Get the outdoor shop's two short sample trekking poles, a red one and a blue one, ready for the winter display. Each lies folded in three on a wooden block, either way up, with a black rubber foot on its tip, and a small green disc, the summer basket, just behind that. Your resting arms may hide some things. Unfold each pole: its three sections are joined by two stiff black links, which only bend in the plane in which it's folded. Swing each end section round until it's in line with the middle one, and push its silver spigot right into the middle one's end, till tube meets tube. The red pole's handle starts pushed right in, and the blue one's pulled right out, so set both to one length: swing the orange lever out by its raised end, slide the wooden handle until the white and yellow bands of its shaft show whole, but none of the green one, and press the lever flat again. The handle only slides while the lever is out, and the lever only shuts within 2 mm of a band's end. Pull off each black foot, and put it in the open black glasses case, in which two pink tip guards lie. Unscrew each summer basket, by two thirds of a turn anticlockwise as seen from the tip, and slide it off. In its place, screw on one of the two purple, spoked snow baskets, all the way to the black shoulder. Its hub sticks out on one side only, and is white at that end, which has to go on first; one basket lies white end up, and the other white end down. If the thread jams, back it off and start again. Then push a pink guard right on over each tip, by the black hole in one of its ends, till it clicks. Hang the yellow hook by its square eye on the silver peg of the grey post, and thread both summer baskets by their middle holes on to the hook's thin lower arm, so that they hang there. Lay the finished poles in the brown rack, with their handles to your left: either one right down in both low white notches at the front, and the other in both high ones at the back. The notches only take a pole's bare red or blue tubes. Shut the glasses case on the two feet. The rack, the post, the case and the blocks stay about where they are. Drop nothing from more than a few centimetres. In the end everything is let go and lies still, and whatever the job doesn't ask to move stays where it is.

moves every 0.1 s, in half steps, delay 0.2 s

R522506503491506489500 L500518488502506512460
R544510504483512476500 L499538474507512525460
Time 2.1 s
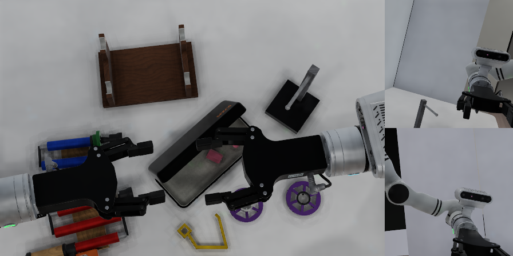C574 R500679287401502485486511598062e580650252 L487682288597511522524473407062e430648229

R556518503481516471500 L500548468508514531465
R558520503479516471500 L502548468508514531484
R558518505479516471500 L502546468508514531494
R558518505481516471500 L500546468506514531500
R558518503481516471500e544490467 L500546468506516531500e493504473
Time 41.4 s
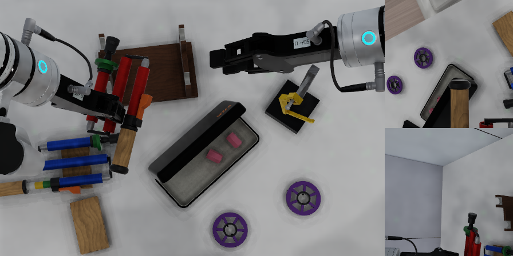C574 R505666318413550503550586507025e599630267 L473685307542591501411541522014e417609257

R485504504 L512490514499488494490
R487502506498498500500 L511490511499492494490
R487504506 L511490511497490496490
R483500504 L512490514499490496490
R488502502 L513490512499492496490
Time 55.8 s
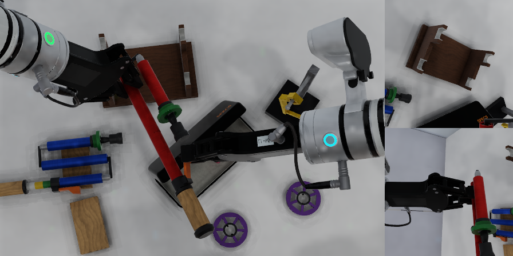C574 R496671291413549499549587509010e602640253 L479680314550586508575453547014e420611259

R515490510 L498502502494488499490
R513494508 L498502502494490501490
R511494507 L498502502496492501490
R509494505 L496502501496492499490
R509494505 L496502501496492499490
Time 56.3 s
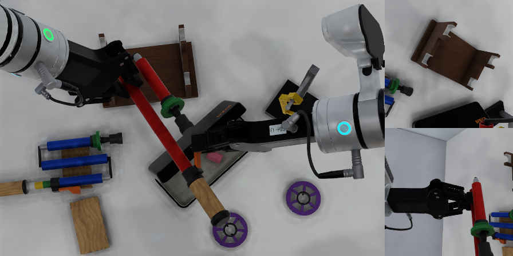C574 R499669294413548499548587508010e603638254 L479680315550586508569455557014e420611259

R511494507 L496502503496492501490
R507496505500500500508 L496502503
R504500501500500500508 L496502501
R502500498500500500507 L496504499
hold
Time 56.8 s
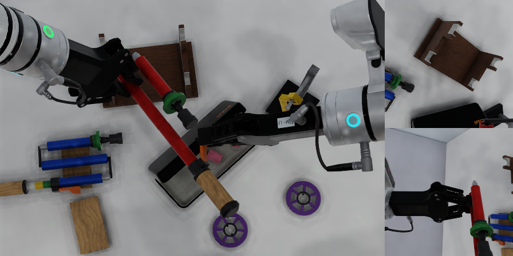C574 R500668295413549499548587508013e604637254 L479680315549587508566457561014e420611259

hold
hold
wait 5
R501502478500500500514
R504502456500500500514
R489516444500500498509 L500500500514522502490
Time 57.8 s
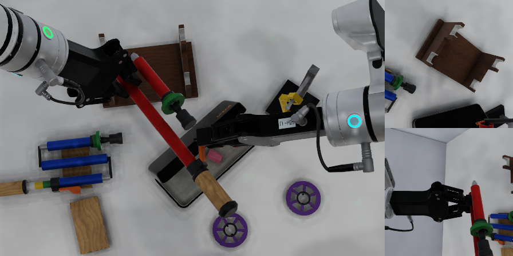C574 R500668294412548499548587508020e604638253 L478680315549587508566457561014e420611259

R474526448 L500500500526544503490
R468524452 L498500502526546503490
R479514473 L498498502516526502490
R483512478 L500498500512520502490
R481512477 L500498500514526502490
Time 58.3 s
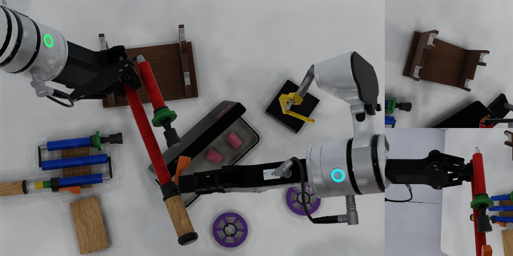C574 R496672281413549498549587509031e605641246 L478680315549587508580451535014e420611259

R481512475 L500498502514522502490
R486508484 L502498500510518501490
R488508486 L500500500508514501490
R489506489 L498500502506512501490
R491504489 L500498500506510501490
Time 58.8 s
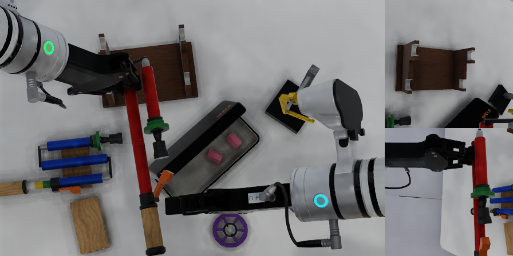C574 R492675275413549499549587509031e603644242 L478680315550586508586450512014e420611259

R491504491 L502498500506508501490
R491504491 L502498500506510501490
R493504491 L498500502506510503490
R495504493 L498500500504506501490
R496502498
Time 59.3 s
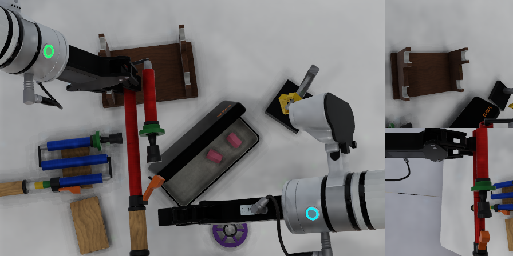C574 R491676273413549499549587509031e602645240 L478680315550586508587450502014e420611259

hold
hold
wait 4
R480512499
R464522497
R462522497502500498500
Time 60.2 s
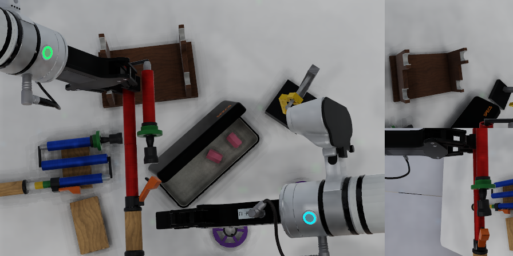C574 R489677272413549499549587508031e601646240 L478680315550586508587450500014e420611259

R468516500
R476512501
R482510502
R484510500
R486508500
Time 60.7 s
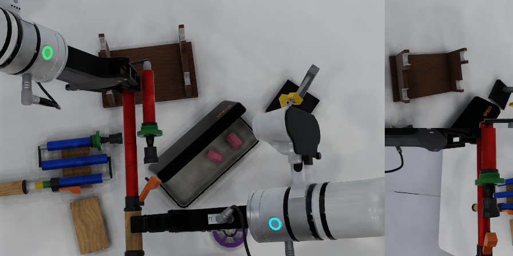C574 R482682272413550499550586509031e595649240 L478680315550586508587450500014e420611259

R488506500
R488506502
R488508500
R488508500
R494504501500500500476
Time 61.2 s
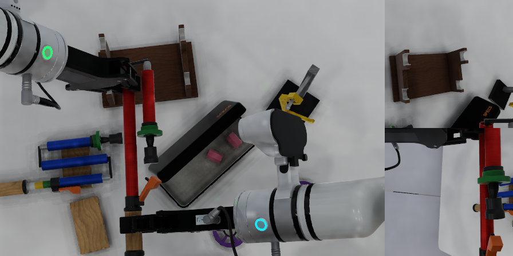C574 R479683272413550499550586509031e593650241 L478680315550586508587450500014e420611259

R498500502500500500476
R500500502500500500485
R500502502500500500488
R500502502500500500488
R500500500500500498488
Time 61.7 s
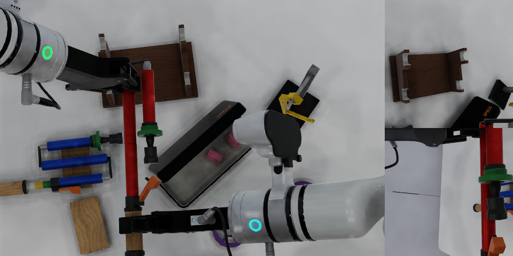C574 R478684272413550499549586509020e592651241 L478680315550586508587450500014e420611259

hold
hold
hold
hold
R501502492
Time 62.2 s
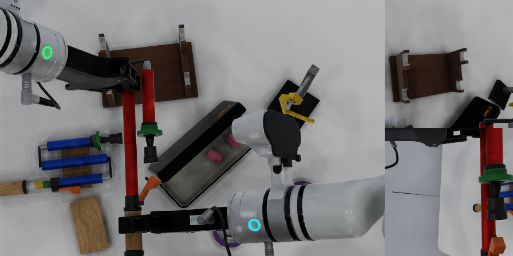C574 R478684272413550499550586509020e591651241 L478680315550586509587450500015e420611259

R502502486
R501502480
R501502480
R500502482
R500502484
R500502482
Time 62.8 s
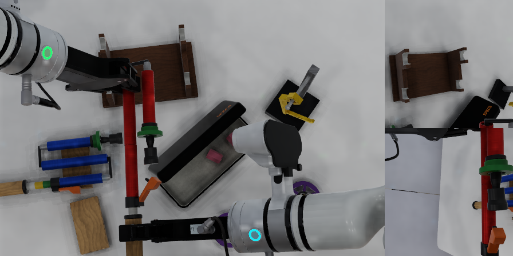C574 R478684269414550500550586510020e592651238 L478680314550586508587450500014e420611259

R500502482
R502502486
R502500488
R501500492
R501500494
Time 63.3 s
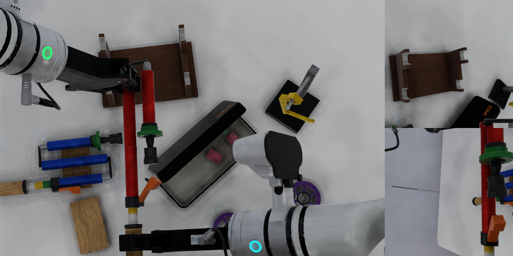C574 R478684266414550500550586510020e592652236 L478680314550586508587450500014e420611259

R501500494
R501500494
R501500494
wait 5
R500502498
hold
hold
hold
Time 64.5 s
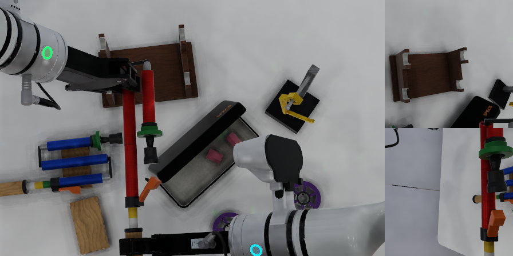C574 R478684265414550500550586509020e592652235 L478680314550586508587450500015e420611259

hold
R500500500500500500514
R500500500500500500508
R500500500502500500505
R499498504
R499498504
R498496504
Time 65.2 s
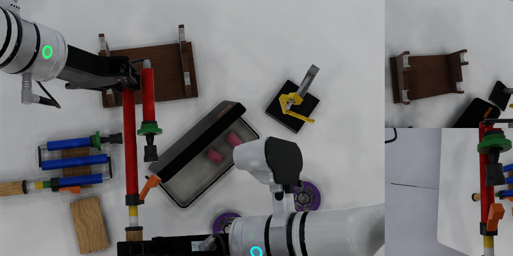C574 R478685265414551499550586509027e593651235 L478680315549586509587450500015e420611259

R524482503
R550468502
R561470510500500500473
R558474517498500500473
R533482540498500498484
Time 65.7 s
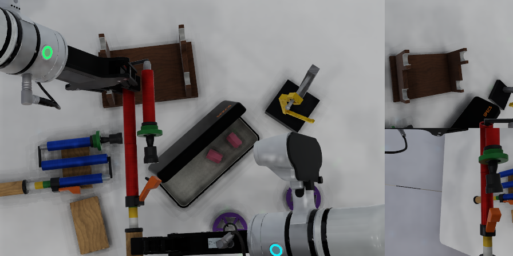C574 R485679266413549500549586510016e597649236 L478680315550586509587450500015e420611259

R509492558
R492496563
R491496555
R491496541
R483502526
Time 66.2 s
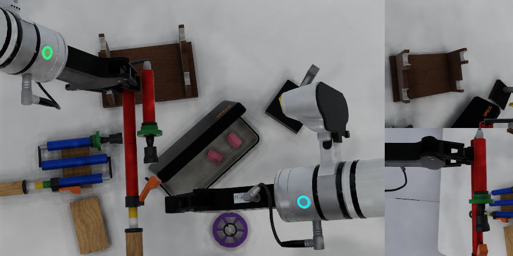C574 R489677280414550500550586509000e599645244 L478680315550586509587450500015e420611259

R478508513
R481508508
R483506508
R485506508
R487504504
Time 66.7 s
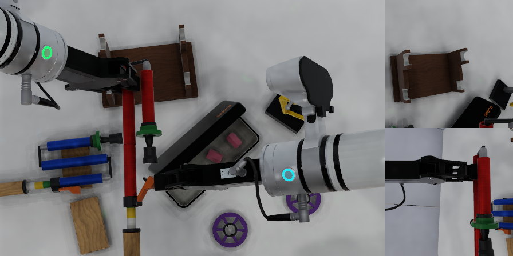C574 R486678284414550500550586509000e596646249 L478680315549587508587450500015e420611259

R488504502
R488506502
R486506502
R490504501
R492504499
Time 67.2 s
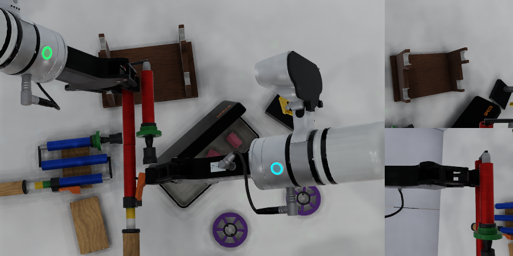C574 R483679286414550500550586509000e594646251 L478680314549587508587450500014e420611259

R494504497
R496502498
hold
hold
hold
